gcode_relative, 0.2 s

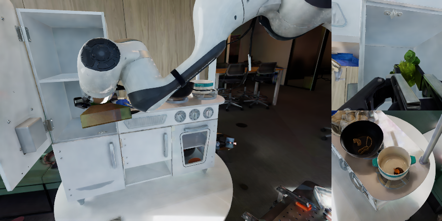R 627 489 285, 86 1 -52, 0 100 1, 26. Camera -5 536 453, 83 -45 -31, -48 -87 -3

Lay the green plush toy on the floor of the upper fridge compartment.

G91 G1 X19.9 Y11.2 Z-13.8 A0.0 B-1.1 C-0.2 S10.2
